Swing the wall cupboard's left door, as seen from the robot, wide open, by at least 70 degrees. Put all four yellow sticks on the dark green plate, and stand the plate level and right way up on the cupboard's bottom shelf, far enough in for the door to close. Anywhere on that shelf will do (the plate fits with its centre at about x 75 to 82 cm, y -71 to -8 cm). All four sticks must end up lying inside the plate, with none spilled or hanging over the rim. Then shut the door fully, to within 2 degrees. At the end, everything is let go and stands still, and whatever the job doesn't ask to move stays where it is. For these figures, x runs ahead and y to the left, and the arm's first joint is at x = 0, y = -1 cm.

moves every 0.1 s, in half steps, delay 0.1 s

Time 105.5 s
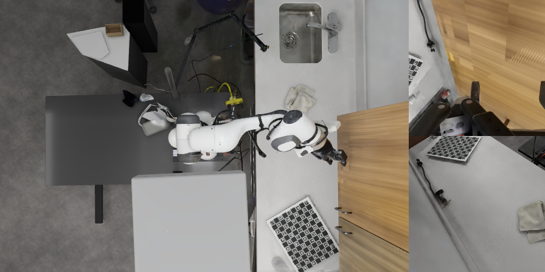C589 R644839226569551448556418494060e488849254

hold
hold
hold
hold
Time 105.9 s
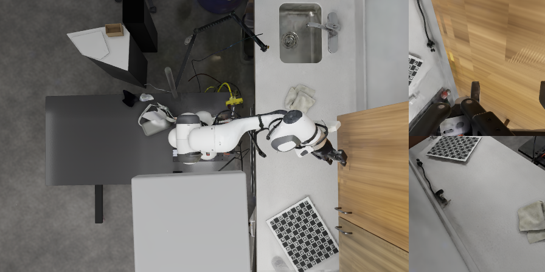C589 R644839226569551448556418494060e488849254

done
